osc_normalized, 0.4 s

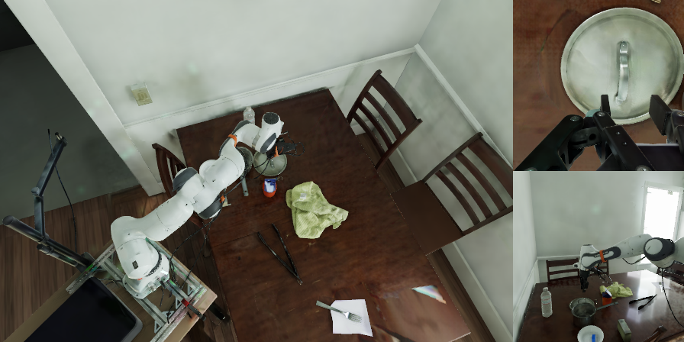R 803 -58 127, 9 2 -100, -88 48 -7, 45. Camera 60 -588 1692, 34 29 -89, 64 -76 0

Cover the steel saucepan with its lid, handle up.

[0.002, 0.007, 0.000, 0.000, 0.000, 0.000, -0.01]
